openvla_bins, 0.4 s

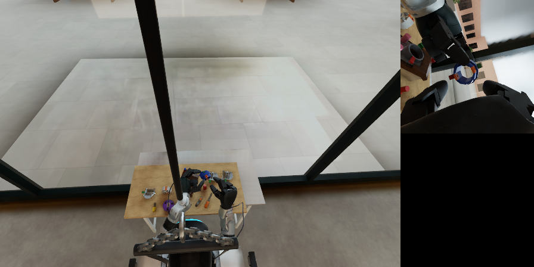R 62 230 846, -71 -54 45, 18 -76 -62, 52, tips -29 46 126, -30 107 125, -58 39 54. L 4 205 862, 87 -49 -6, -40 -78 49, 37, tips 15 56 127, 15 98 125, 46 35 50. Camera 1056, 1 -66 -75

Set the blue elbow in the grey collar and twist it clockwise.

128 128 128 128 128 128 156 128 128 128 128 128 128 128 128 128 128 128 127 128 128 128 0 128 128 128 128 128 128 128 128 128
